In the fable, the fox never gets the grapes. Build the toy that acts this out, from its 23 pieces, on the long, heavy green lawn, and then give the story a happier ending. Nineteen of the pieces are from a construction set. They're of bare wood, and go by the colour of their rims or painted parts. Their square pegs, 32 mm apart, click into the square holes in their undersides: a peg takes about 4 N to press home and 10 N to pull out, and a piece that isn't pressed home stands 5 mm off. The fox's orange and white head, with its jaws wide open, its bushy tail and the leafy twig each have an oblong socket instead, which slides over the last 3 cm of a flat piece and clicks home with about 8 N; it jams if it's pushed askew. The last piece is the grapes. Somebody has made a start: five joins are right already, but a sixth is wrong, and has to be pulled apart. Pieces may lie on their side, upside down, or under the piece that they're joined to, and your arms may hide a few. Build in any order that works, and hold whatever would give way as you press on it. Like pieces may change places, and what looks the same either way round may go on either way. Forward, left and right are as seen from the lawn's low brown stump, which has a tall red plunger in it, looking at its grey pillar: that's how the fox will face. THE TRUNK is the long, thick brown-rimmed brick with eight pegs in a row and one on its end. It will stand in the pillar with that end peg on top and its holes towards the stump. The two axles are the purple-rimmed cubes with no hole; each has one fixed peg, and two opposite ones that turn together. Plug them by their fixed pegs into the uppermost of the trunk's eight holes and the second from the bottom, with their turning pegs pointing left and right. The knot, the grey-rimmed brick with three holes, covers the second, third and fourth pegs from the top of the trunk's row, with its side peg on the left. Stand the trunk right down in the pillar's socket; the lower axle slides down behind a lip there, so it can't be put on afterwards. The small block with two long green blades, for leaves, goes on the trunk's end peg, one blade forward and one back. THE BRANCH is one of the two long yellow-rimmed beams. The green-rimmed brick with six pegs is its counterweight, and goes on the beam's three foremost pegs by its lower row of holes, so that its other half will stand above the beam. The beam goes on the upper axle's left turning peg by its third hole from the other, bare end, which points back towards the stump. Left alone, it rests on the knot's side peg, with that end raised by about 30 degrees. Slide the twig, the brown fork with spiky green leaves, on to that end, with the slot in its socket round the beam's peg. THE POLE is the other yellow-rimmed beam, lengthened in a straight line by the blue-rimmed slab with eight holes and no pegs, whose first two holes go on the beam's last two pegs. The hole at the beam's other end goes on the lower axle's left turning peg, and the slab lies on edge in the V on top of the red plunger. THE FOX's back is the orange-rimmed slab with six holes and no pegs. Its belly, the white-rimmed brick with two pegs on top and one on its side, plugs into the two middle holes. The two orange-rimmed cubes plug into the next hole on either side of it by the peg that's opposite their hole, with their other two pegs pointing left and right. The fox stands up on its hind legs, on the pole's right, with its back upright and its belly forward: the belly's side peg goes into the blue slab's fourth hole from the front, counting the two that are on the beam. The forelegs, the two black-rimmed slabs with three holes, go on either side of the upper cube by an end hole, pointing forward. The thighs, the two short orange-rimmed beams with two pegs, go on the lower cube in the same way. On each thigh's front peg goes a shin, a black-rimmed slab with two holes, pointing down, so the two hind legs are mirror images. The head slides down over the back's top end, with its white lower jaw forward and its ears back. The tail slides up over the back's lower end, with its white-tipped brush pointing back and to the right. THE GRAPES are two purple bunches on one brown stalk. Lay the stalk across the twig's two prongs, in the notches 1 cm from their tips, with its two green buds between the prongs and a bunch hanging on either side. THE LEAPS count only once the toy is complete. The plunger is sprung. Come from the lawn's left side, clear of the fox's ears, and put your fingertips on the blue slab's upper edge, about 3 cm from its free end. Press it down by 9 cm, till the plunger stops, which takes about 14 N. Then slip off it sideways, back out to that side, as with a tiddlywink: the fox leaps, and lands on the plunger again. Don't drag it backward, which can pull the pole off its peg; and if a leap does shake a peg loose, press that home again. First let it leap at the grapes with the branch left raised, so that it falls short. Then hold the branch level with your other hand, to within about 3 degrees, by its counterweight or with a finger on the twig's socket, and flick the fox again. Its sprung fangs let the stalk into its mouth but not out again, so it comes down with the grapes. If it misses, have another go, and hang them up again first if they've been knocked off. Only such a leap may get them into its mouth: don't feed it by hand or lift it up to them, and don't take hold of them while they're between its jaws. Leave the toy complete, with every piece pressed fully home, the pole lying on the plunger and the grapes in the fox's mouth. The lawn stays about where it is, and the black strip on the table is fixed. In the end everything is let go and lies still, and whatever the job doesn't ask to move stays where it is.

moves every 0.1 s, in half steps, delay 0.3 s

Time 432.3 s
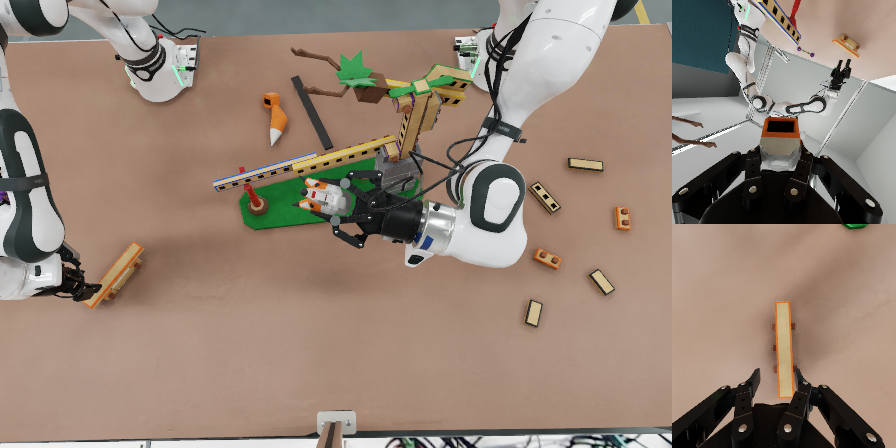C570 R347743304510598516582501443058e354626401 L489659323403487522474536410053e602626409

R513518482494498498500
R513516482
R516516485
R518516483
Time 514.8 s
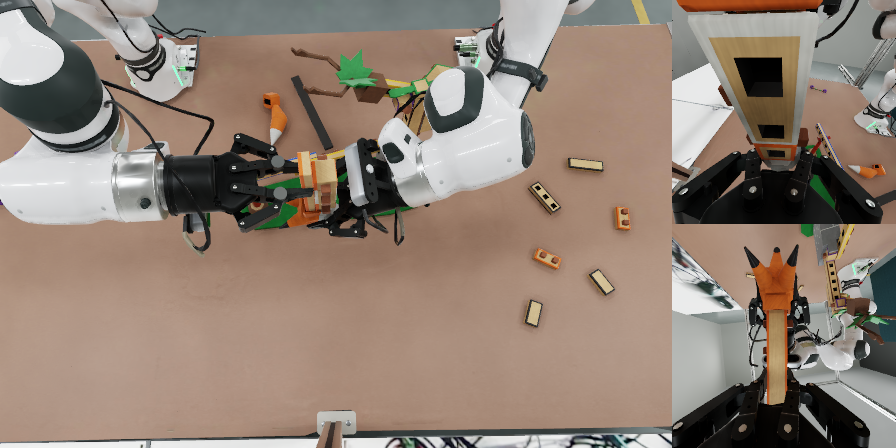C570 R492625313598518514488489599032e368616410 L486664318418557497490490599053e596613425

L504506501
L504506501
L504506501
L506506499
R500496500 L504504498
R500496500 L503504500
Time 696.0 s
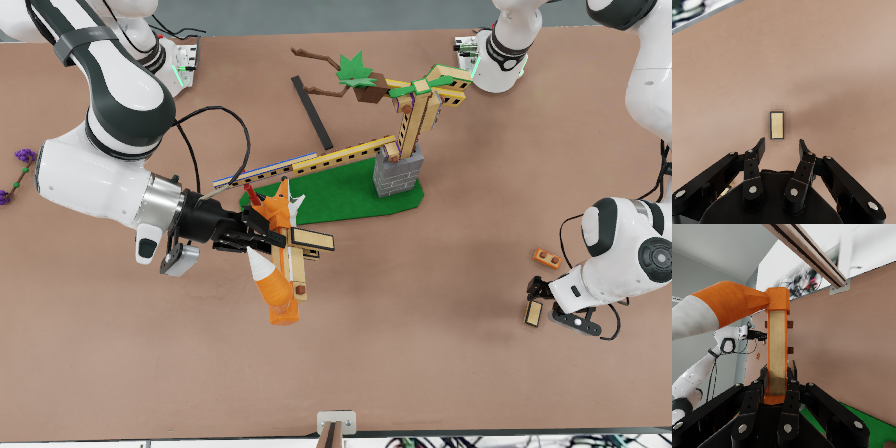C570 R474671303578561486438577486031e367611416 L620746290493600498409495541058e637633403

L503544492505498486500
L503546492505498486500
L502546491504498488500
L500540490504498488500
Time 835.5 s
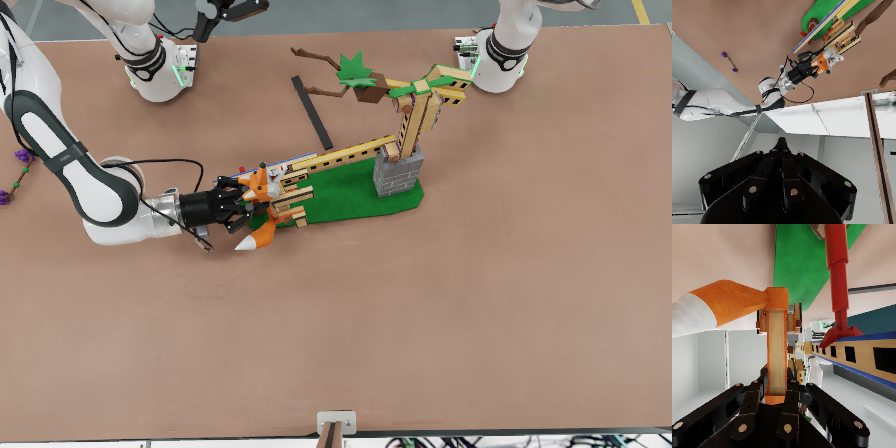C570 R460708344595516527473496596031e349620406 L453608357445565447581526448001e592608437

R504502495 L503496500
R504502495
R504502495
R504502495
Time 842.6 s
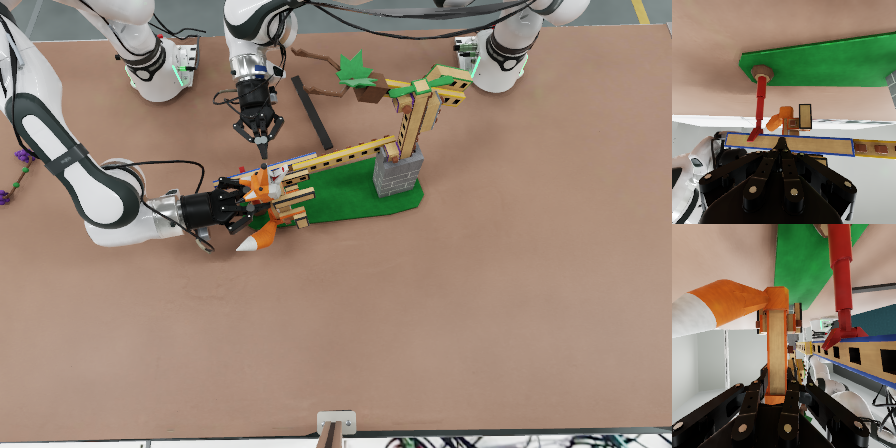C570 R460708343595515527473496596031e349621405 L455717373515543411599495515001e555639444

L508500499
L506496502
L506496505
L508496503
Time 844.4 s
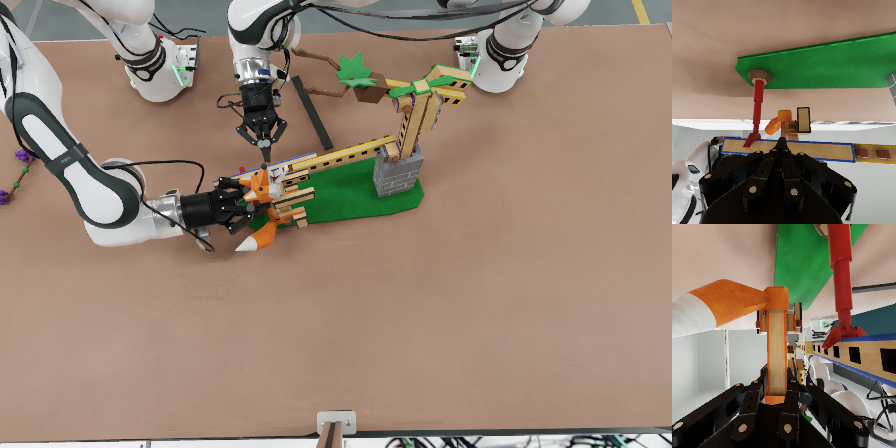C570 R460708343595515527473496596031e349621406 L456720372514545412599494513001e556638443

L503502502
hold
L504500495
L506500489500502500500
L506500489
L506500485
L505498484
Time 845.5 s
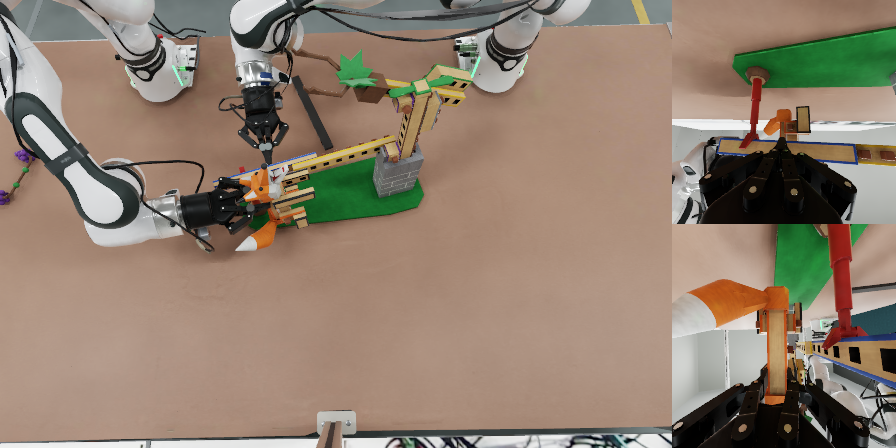C570 R460708343595515527473496596031e349621406 L458720370513545412599494512001e557637442

L502498494
L501496496
L500494497
L500494497
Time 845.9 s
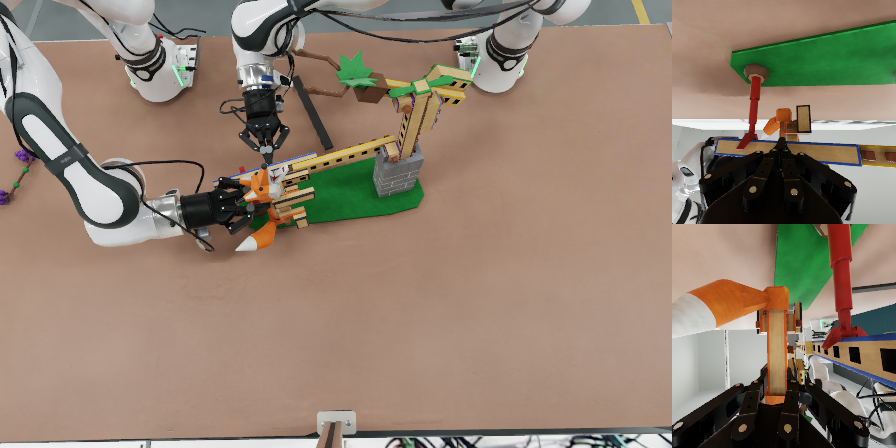C570 R460708343595515527473496596031e349621406 L458720368513544411599494511001e557637441

L500496497
L500496497
L500496497
L500496497
L500496497
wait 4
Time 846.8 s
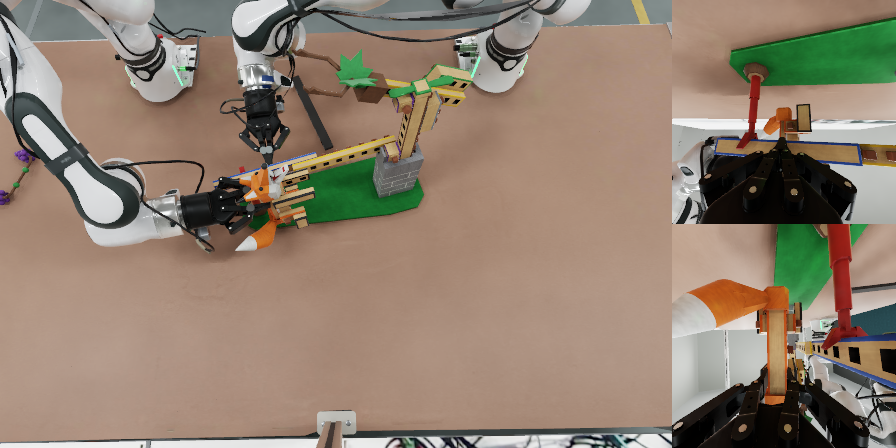C570 R460708343595515527473496596031e349621406 L458720368512544411599494511001e557637441

hold
R496500509498500499490
R494500518
R490498530496502495490
R487494535495504494490
R488490533495504494490
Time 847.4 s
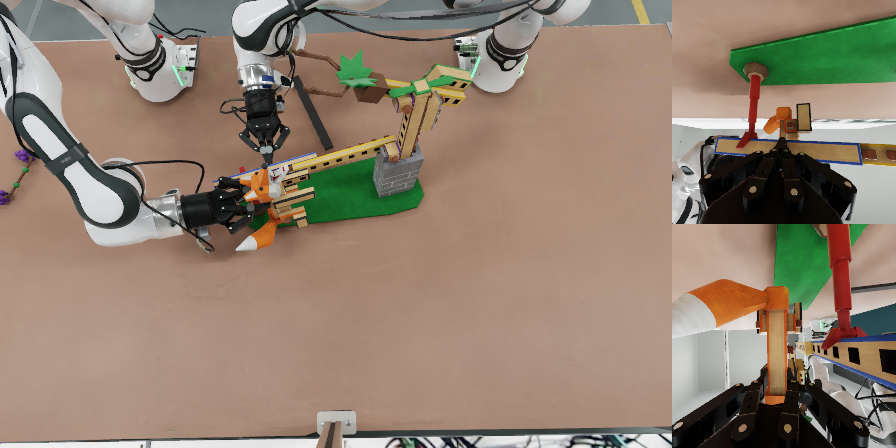C570 R460708344595516528473496596031e349621406 L458719368512543411599494510001e557636441

R488486529495506494490
R490484523494506491490
R493482520494506491490
R495482516494506491490
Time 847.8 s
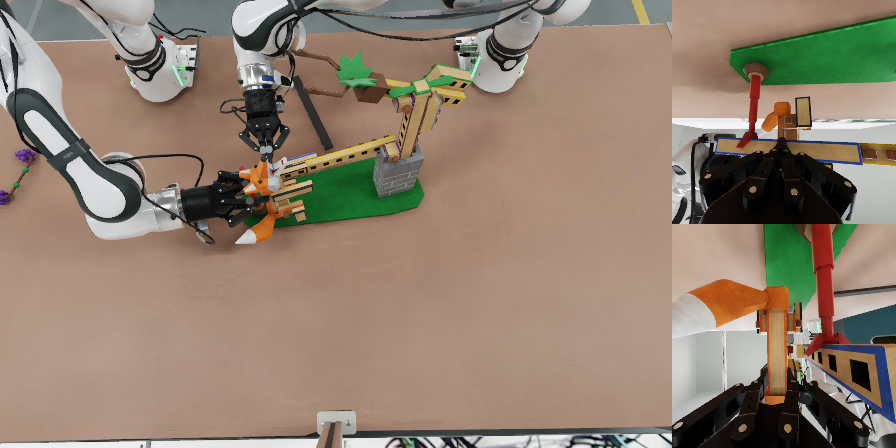C570 R459710349595516528472496596031e348619408 L458719368512543411599494510001e557636441

R496482515494506491490
R496482515494506491490
R497482510494506491490
R499480504496504492490
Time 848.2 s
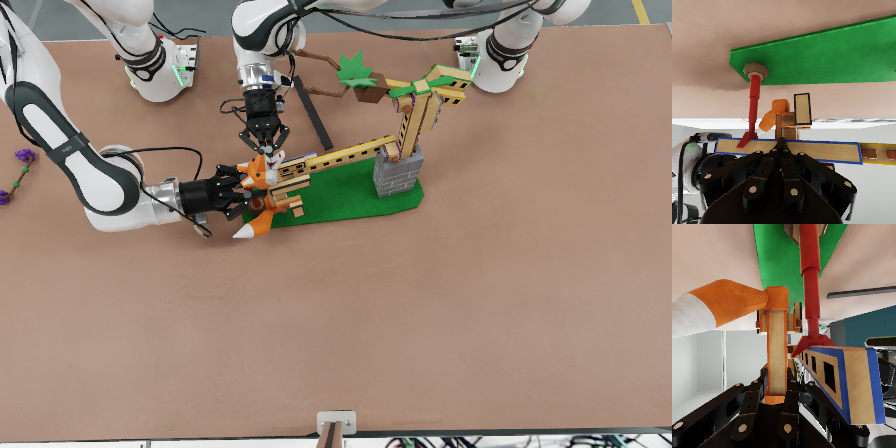C570 R457710352595516527473497596031e348617410 L458719368512543411599494510001e557636441

R501480498496504492490
R501480496496504492490
R502480494497504490490
R502480494497504490490
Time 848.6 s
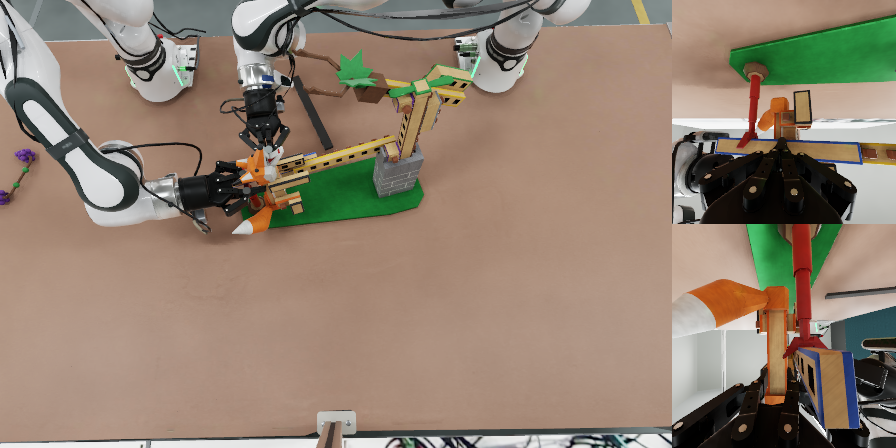C570 R457710354595516527473498596031e348615411 L458719368512543411599494510001e557636441

R502480494497504490490
R502480494497504490490
R504480495497504490490
R502484497498504493490
R500488500
R500492500
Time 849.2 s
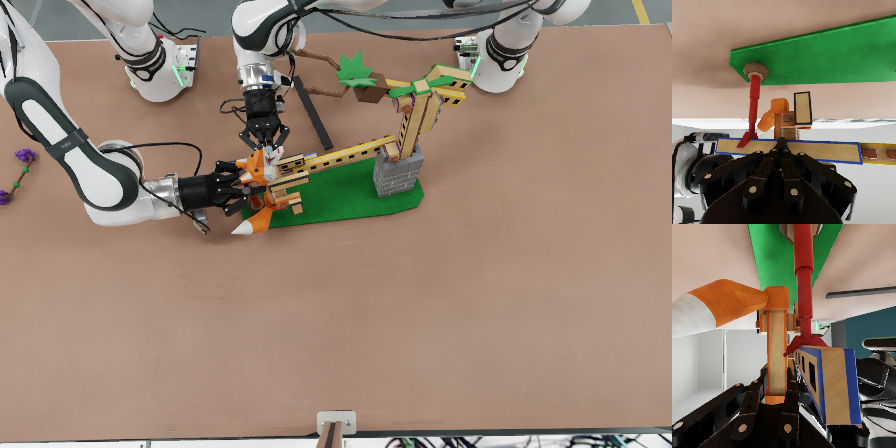C570 R457709354595515526474499597031e348615411 L458719368512543411599494510001e557636441

R500492500
R500492500
R500492500
R502492501
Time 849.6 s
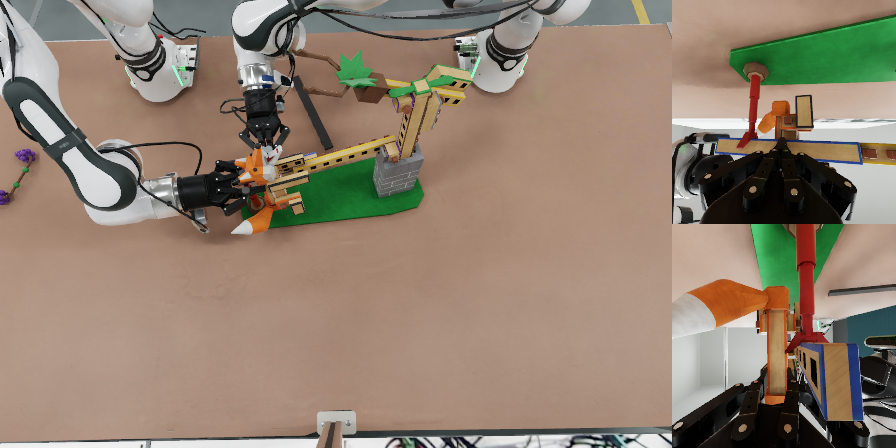C570 R457708354596514525475499597031e348615412 L458719368512543411599494510001e557636441

R502494501
hold
hold
hold
hold
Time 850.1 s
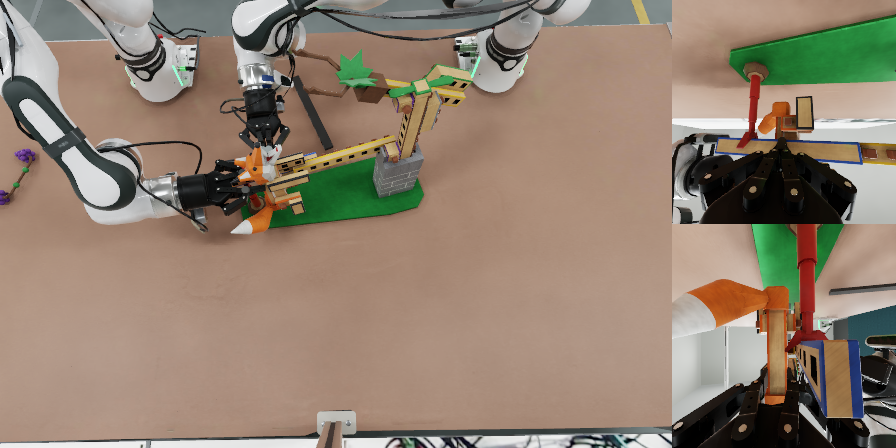C570 R457708354596514525475500597031e348615412 L458719368512543411599494510001e557636441

R499498502
R499498504501498498490
R498500503
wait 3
R499502502
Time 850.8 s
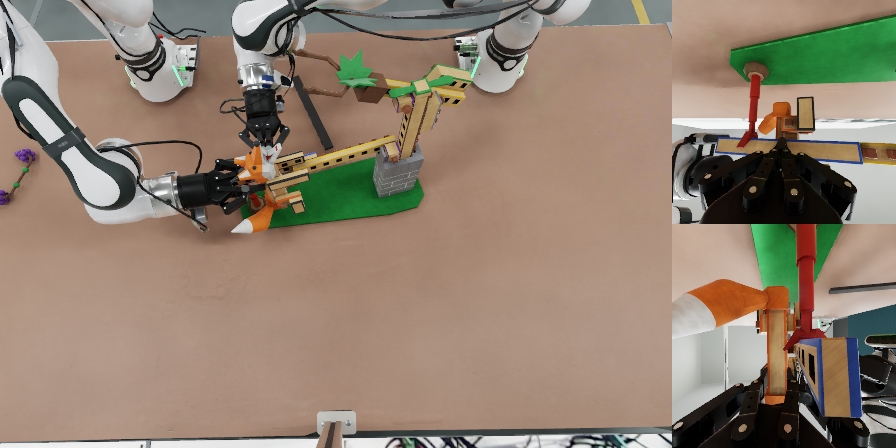C570 R457707354596513525475500597031e348615412 L458719368512543411599494510001e557636441

R499504504
R499504504
R498504503
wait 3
R498502503
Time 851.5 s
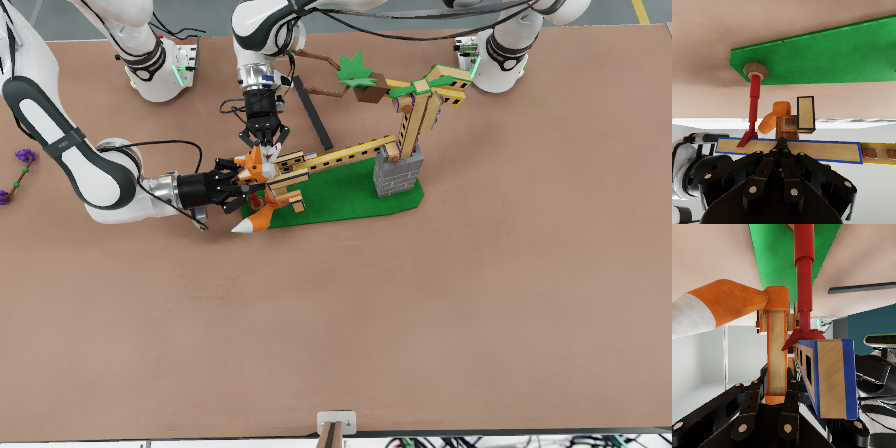C570 R457708355596513525475500597031e348615412 L458719368512543411599494510001e557636441

R498502506
R499502504
R498502503
hold
hold
R498502503
R498502506
R499502504
R499500504
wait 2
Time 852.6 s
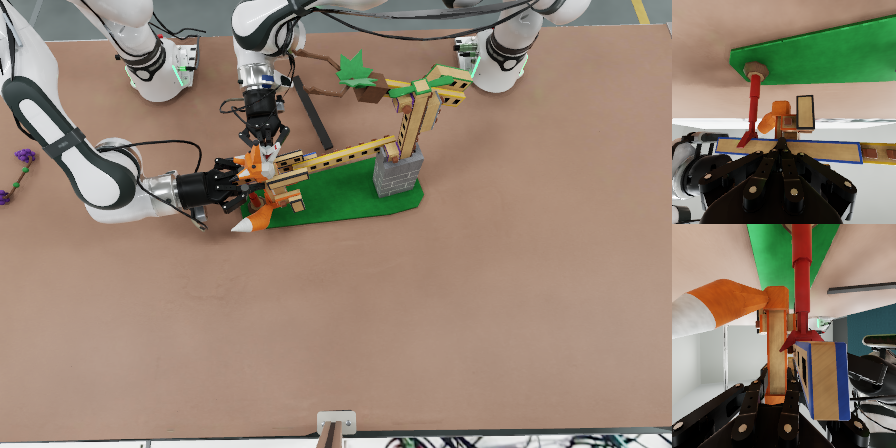C570 R457708355596512525475500597031e347615412 L458719368512543411599494510001e557636441

R499500504
R498500506
R499500504
R499500504
hold
hold
R499500504
R499500504
R499500504
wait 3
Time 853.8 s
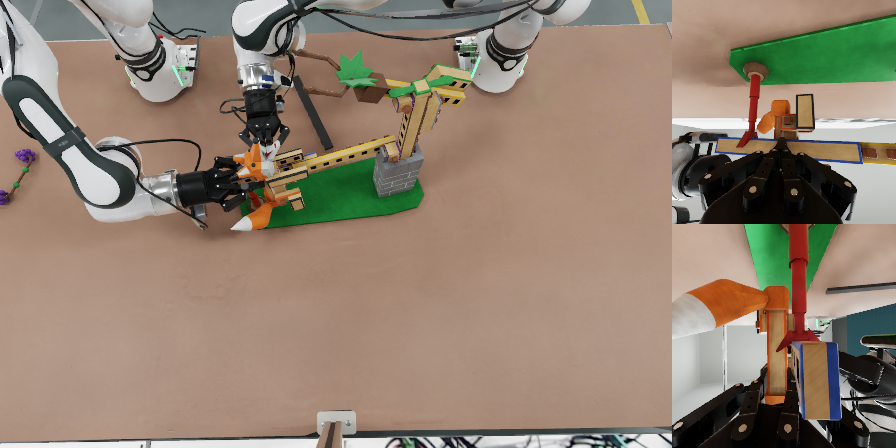C570 R456708356596512526474500597031e347614413 L458719368512543411599494510001e557636441

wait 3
R499502504503502500490
R497502510506502499490
R495502516504502501490 L502500497
R495502524500502503490 L504498495500498500500
R496502529496498502490 L506498492
R497502535495496504490 L508498489498498499500
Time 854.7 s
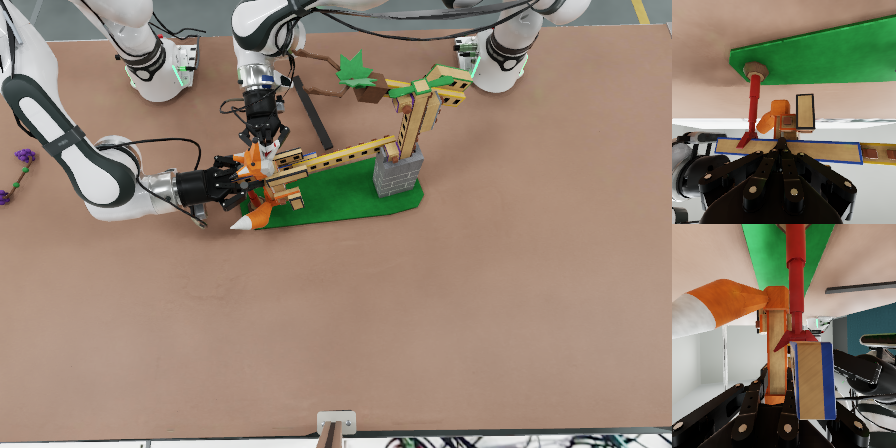C570 R456708357596512525475499597031e347614413 L458719368512543411599494510001e557636441

R499502534498490503490 L509496484
R500504537502486501490 L512496481496496499500
R499506534506486502490 L512496481
R499508534510484500490 L512496481
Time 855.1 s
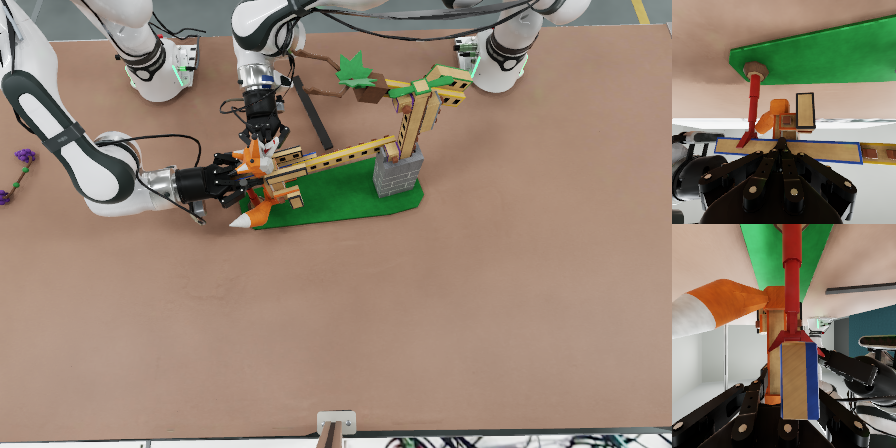C570 R456708358596513524476501597031e348613415 L458719368512543411599494511001e557637441

R498508533513486500490 L512496481
R498508533513490500490 L512496481
R498508533511492498490 L512496481
R497508535510494497490 L510496483
R497508535508494496490 L510496483
R495506536504492495490 L510496483
R498506536502488497490 L512496481
R498506536504484498490 L512496481
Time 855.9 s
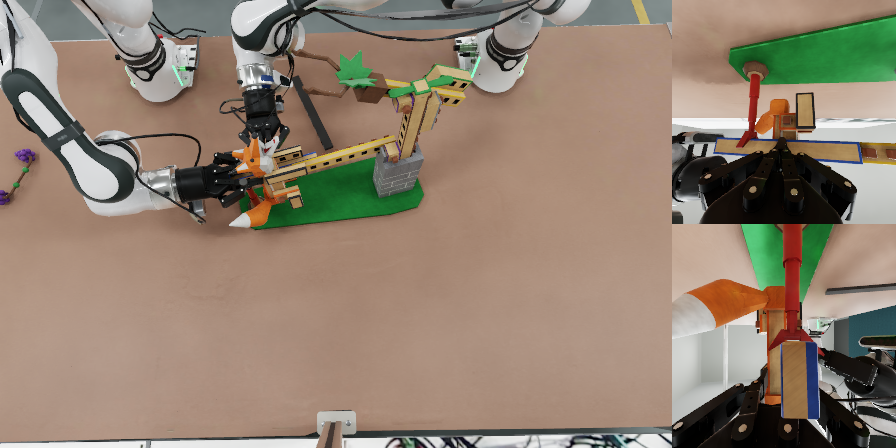C570 R456707358596513524476501597031e348612415 L458719368513543411599494511001e557637441

R499506534506486499490 L512496481
R499508534507488500490 L512496481
R500506527507490500490 L508498486498498499500
R499506522507492500490 L507500490
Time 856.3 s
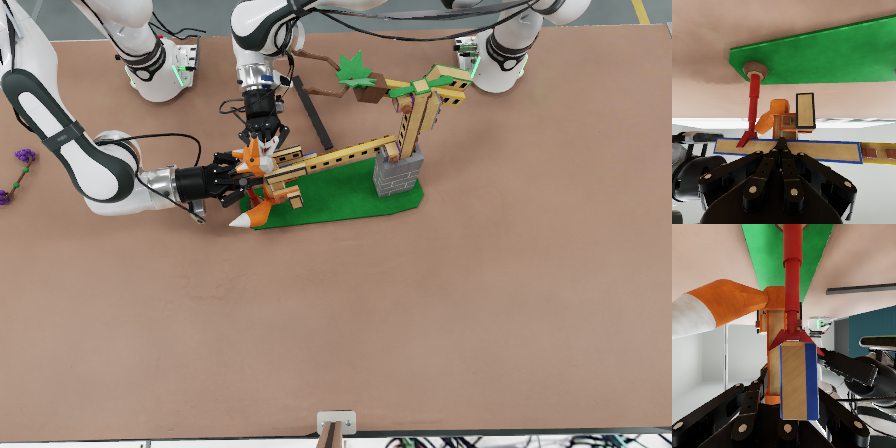C570 R456707358596512523476502597031e348612415 L458719368513543411599494511001e557637441

R499504514506494499490 L505500494500500500500
R500504510506496499490 L502502497
R500504503 L502502501
R500504500504498498490 L500502503
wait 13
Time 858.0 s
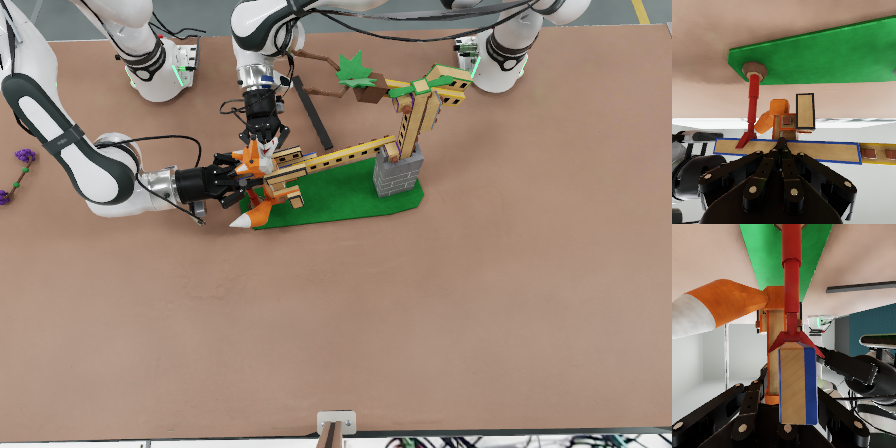C570 R456708358597511523476501597031e347613414 L458719368513543411599493511001e557637441

hold
hold
hold
hold
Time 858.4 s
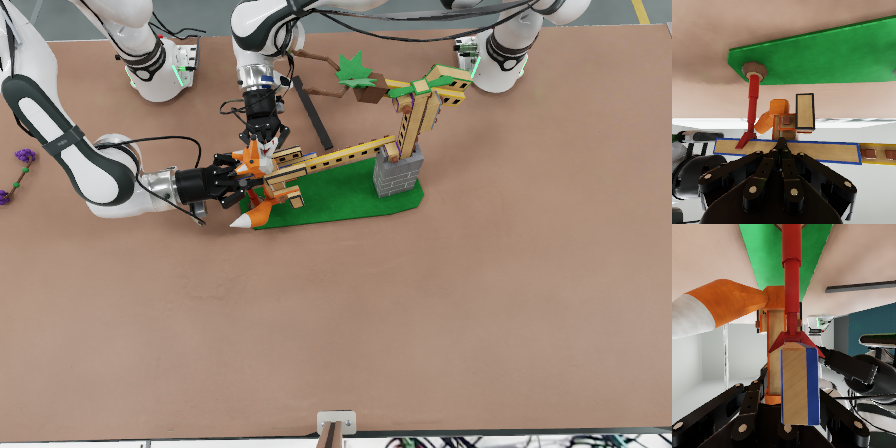C570 R456708358596511524476500597031e347614413 L458720368513543411599493512001e557637441

R500500503500500503515
R502500501500500503515
R500500503500500503515
R501502498499502502508
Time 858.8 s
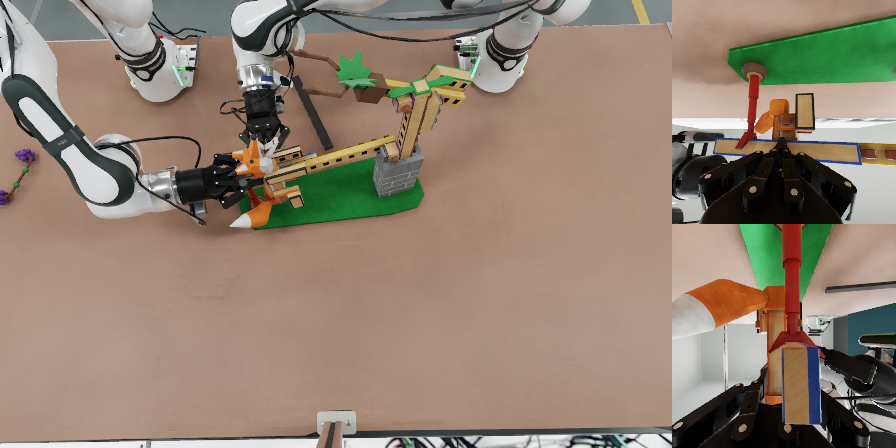C570 R456708358596511524475501597031e347614413 L458720368513543411599493511001e557637441

R500504493
R499504492
R499506492
R499506492498504503500
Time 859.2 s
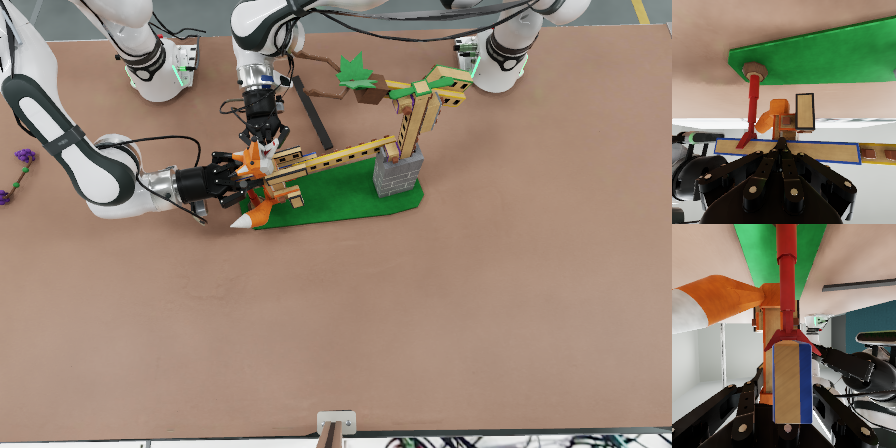C570 R456707359596510526474499596046e347614413 L458720368513543411599493511001e557637441

R499506492498504503500
R500506490498504503500
R500506490496504505500
R502506491496504505500
R500504490496504505500
R500504490498504503500
R500504490496504502500
R500504490495504504500
R501504488495504504500
R501504488495504504500
R501504488495504504500
R501504488495504504500
R501504488495504504500
R500504490495504504500
R502506491496504502500
R502504494
R502504494
R502504494
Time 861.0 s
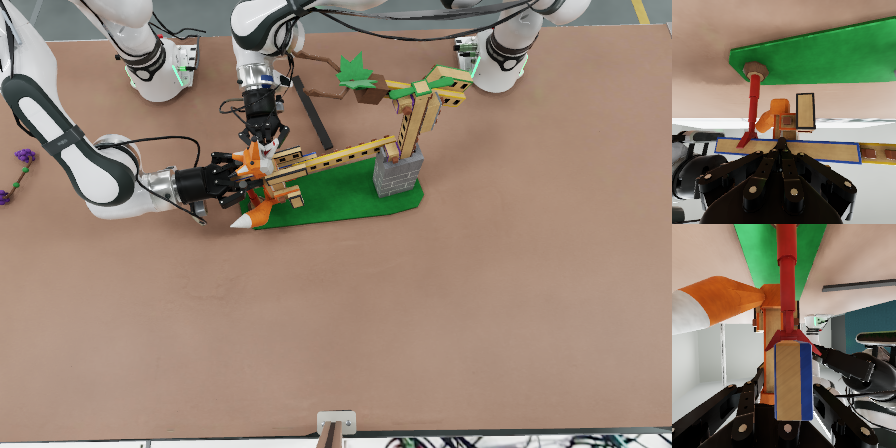C570 R455707359596510526474499596046e347614413 L458719368513543411599494511001e557637441

R502504494
R502504494
R502504494
R502502494
R502502497
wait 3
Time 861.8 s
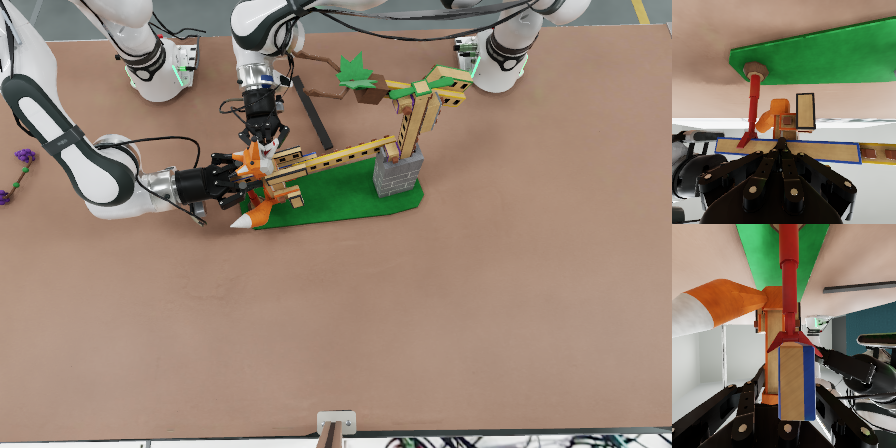C570 R455708358596511526474500597046e347614413 L458719368513543411599494511001e557637441

hold
hold
hold
hold
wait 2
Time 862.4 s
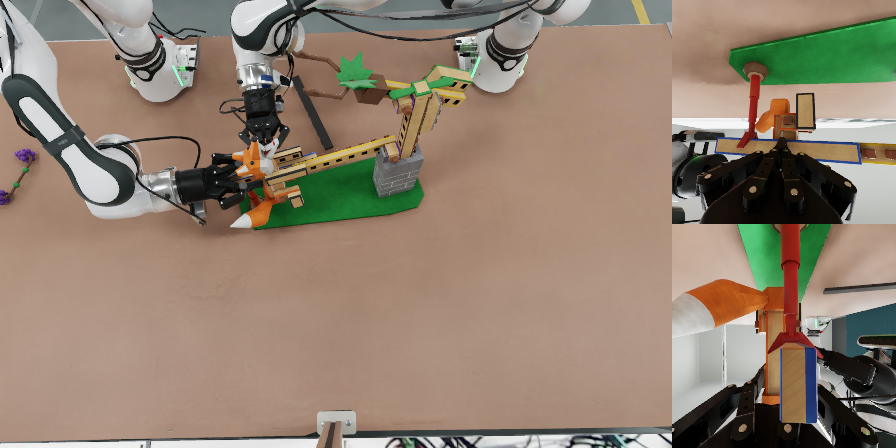C570 R455708358596511525474500597046e347614413 L458719368513543411599494511001e557637441

hold
hold
hold
R478498499500500503500 L496498519502502501500
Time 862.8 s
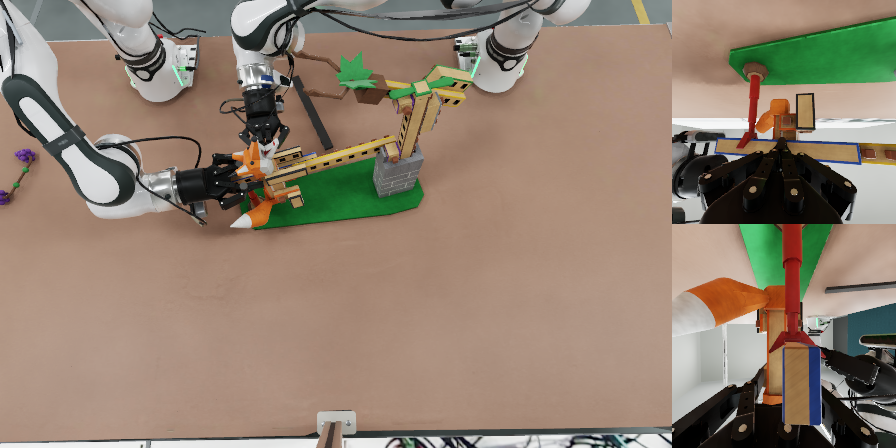C570 R456708358596511525475500597046e347614414 L458719368513543411599494511001e557637441

R458496496 L494496538
R431492499497494508487 L502482551508500503500
R411488506494490511487 L514468558509500504500
R416486512496488509488 L518464546509500504500
R408486519495484514500 L532456534509500504500
R404490528494480518500 L541454525514500505500
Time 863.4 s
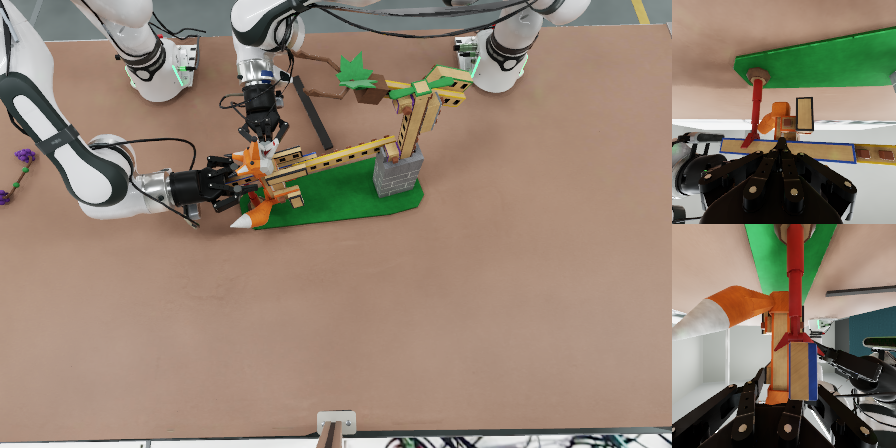C570 R451708356596514524476502597039e347612415 L457719373512545412599495511001e557635443

R396492532493478522500 L549454521515500506500
R420492527497484518500 L539464514514500505500
R417492528498484519500 L541460515512500504500
R412496531497480520500 L542460521512502504500
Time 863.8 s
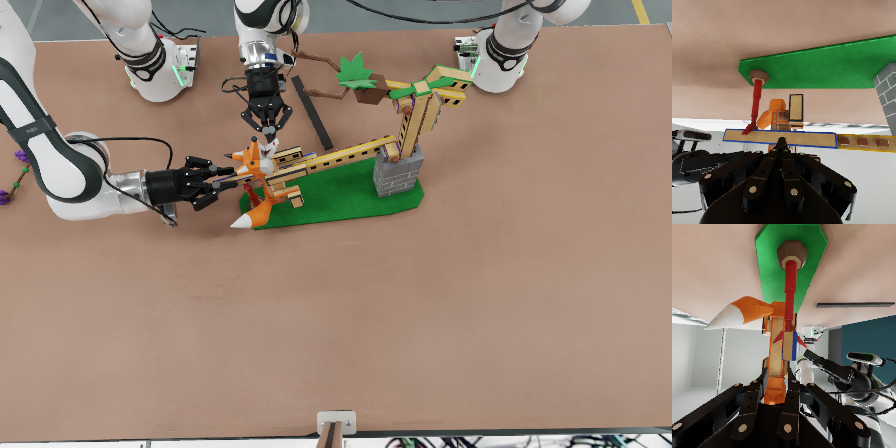C570 R439706356594521528470507595033e346609420 L461713378511550414599497511001e562628444

R398498534495478524500 L542454527514502505500
R414498525497482520500 L535462523510502503500
R412496521497484520500 L536454525510504503500
R406498522496482522500 L540452527512504501500
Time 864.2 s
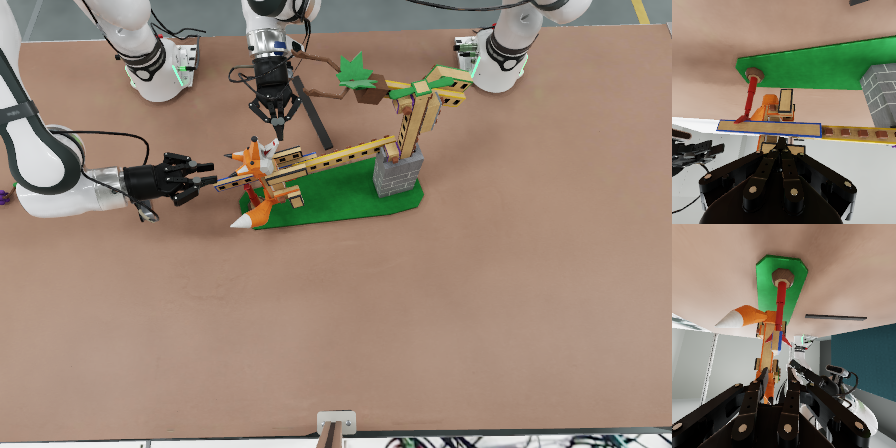C570 R427705358589531533463509592033e348605425 L467707380511555417599499512001e569620445

R395498524495480524500 L542448531513504502500
R413498520497482518500 L533456522510506500500
R410502517496482519500 L535452523510506500500
R404508521493480520500 L537450527510506500500
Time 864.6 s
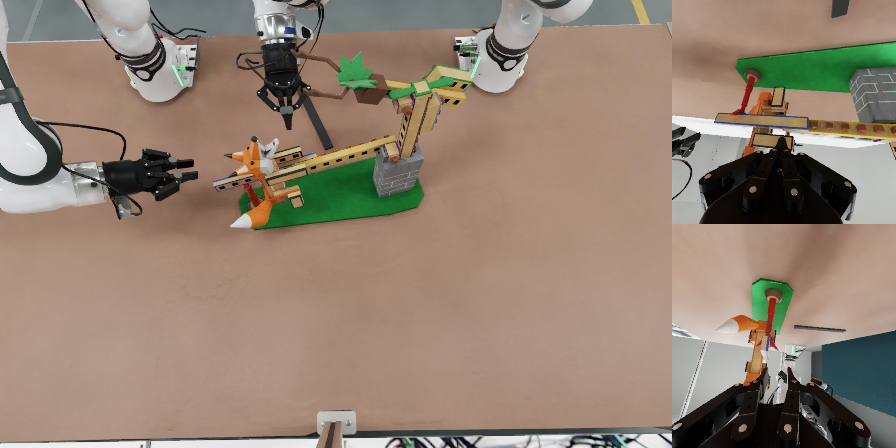C570 R416705361583541537456510589033e349603430 L472701384509560421599502513001e577612447

R393514523492478521500 L539446531510506500500
R410510520494482515500 L531452526508506499500
R407512521494482515500 L531450526508506499500
R402518522494480518500 L533450529508506499500
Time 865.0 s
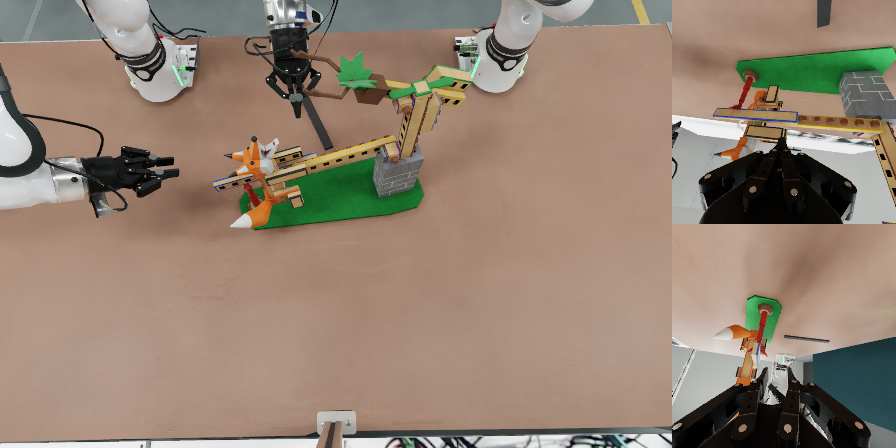C570 R404706362576551540449509585033e350601433 L478694388508564424599504514001e584606451

R392522524492478521500 L535446533510508500500
R410516520494482518500 L526454525507508500500
R407516521494482518500 L530448527506508499500
R400518523493480520500 L533446529507508500500
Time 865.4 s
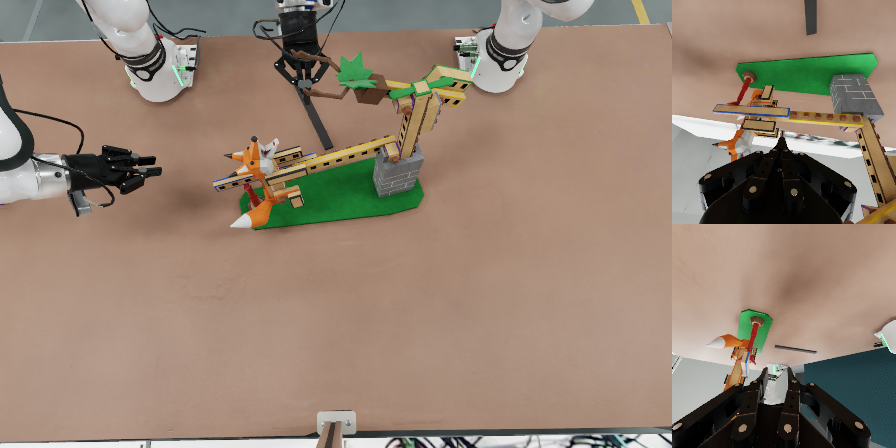C570 R392708364568560542442509581033e350600435 L483688392507568427599506515001e592602456

R389522525492478521500 L535444533508508499500
R407518521494482518500 L528450526506508499500
R404520518494484518500 L530446527506508499500
R398524519493482520500 L532446531507508500500
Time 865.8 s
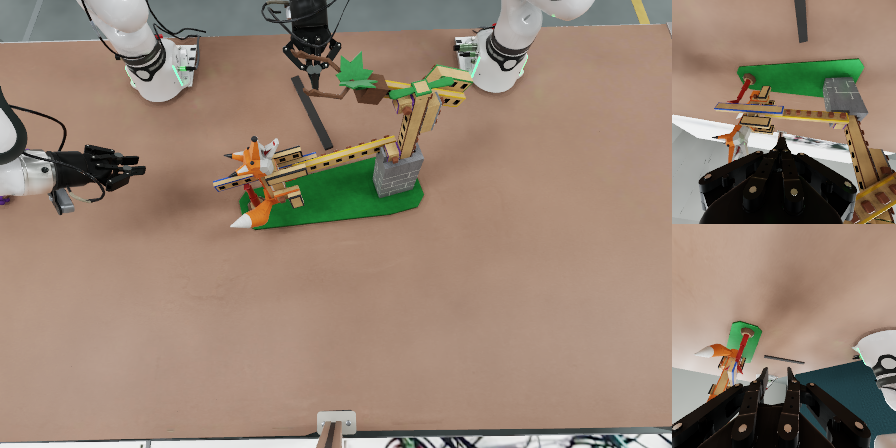C570 R381710366559568543436508576033e351599437 L488681397505572430599507515001e599598462

R387528521490480523500 L534442535508508499500
R407524518491484518500 L528450526506508499500
R406526519491484518500 L531444528506508499500
R399530525492482521500 L534442531506508499500
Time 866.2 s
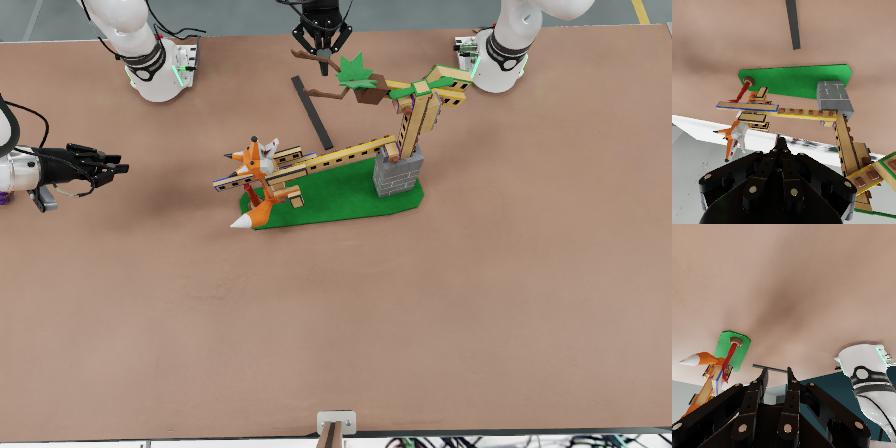C570 R369711367550575544430506571033e351599439 L494675401504575434598509516001e606596469

R387534528491480526500 L539436534507508500500
R406528525493484520500 L532444527506508499500
R405528527493482520500 L538440529506508499500
R398528526492482521500 L545438533508508499500
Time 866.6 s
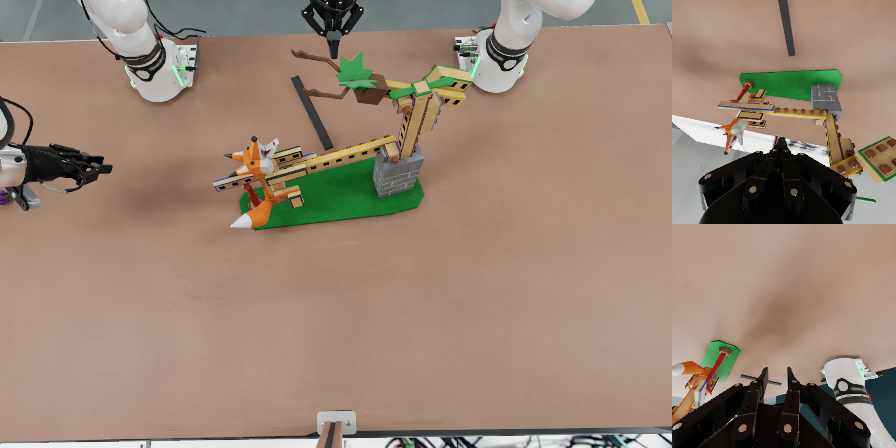C570 R357714368541581542425504565033e352598441 L499668406502578437598510516001e613595476

R387532528491480526500 L551432538510506500500
R407526528493484520500 L543442532508506499500
R406526529493482520500 L548438529511506498500
R400528528493480522500 L552436524517508500500
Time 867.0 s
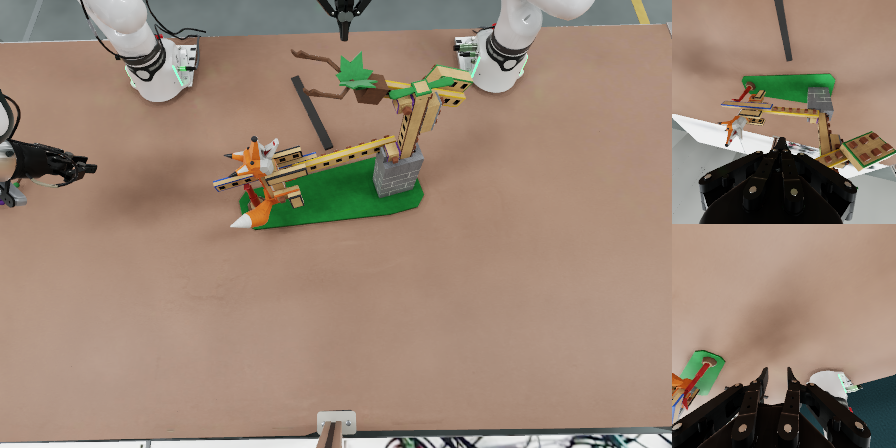C570 R346716369530587540420501560033e353597443 L504660410499581441598513516001e621595483

R388530529491480526500 L560432520520508503500
R408526526494484521500 L548442513516508502500
R407530528494484521500 L550440513516508502500
R401534529494482521500 L552440517519508502500
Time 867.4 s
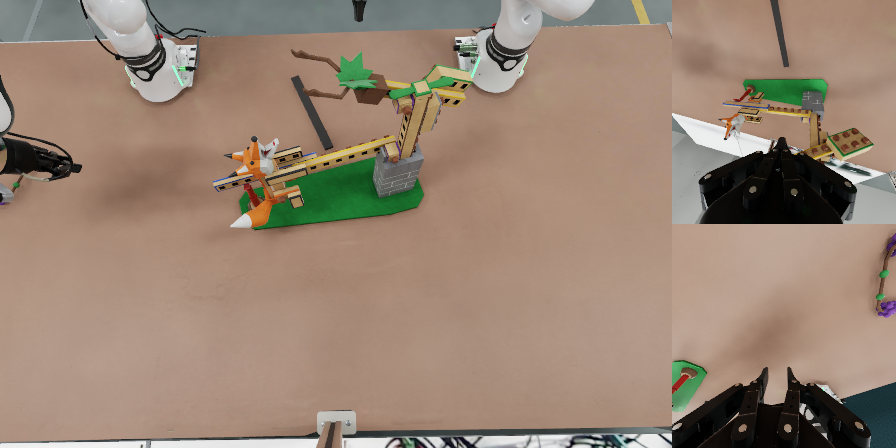C570 R334719371520591536416497554033e354597446 L512651414497585447597515518001e628596489

R393540530492478524500 L558434516523508502500e540506497
R412534527496482519500 L543442512519508502500e529504492
R414536528496482519500 L544436511520510503500
R410540527496482519500 L543434512522510504500
